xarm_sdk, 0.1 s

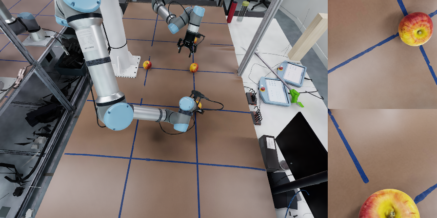R 588 -426 28, 30 49 -82, 86 -52 0, 87. L 497 -52 186, -22 -36 -91, 86 -52 0, 87. Camera 399 -1114 996, -2 57 -82, 100 6 1
right.set_servo_cartesian([587.7, -426.1, 28.2, 179.9, -35.0, 58.8])
right.set_gripper_position(847)
left.set_servo_cartesian([496.6, -51.8, 185.9, -179.8, 24.7, 59.0])
left.set_gripper_position(846)

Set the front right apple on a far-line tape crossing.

right.set_servo_cartesian([583.6, -430.5, 36.3, 180.2, -35.2, 59.0])
right.set_gripper_position(850)
left.set_servo_cartesian([496.7, -51.9, 185.9, -179.7, 24.7, 59.1])
left.set_gripper_position(850)
